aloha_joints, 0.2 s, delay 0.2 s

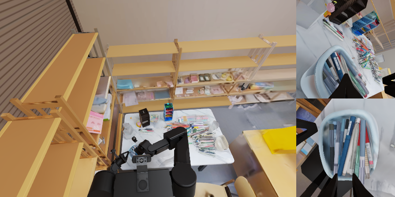R joints -64 14 94 -129 -65 -72 73, 277 38 198, 14 30 -94, 66 -74 -14, 20. L joints -25 -4 4 127 59 4 -49, 288 133 163, 76 -57 -32, -11 -59 80, 0. Camera -125 -39 1252, 67 -2 -74, -7 -100 -3
[-0.429, -0.061, 0.076, 2.220, 1.033, 0.063, -0.857, 0.00, -1.108, 0.240, 1.648, -2.249, -1.132, -1.259, 1.273, 0.20]

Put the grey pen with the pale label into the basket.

done
